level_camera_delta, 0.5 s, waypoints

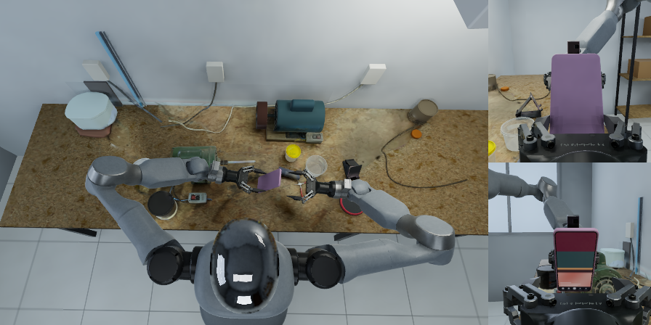R 184 1087 354, -99 0 12, 12 0 99, 101. L 93 1100 367, 98 18 -12, -12 -1 -99, 76. Camera 1336, 0 92 38, 100 0 0

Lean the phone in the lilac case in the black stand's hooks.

R444487509499501501501 L501498500501500499488
